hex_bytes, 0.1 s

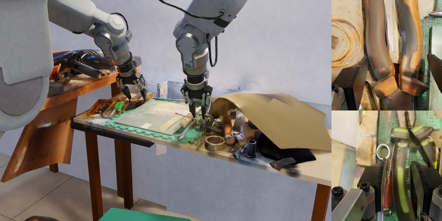R 103 444 1070, 12 94 32, 94 0 -35, 28. L -104 453 1257, 21 90 37, 93 -7 -37, 56. Camera 474, 0 37 93, 100 0 0

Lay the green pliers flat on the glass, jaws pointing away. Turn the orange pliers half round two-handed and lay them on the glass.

8047FB7F68037F4800FFF80A8087F87F88027FFDA2
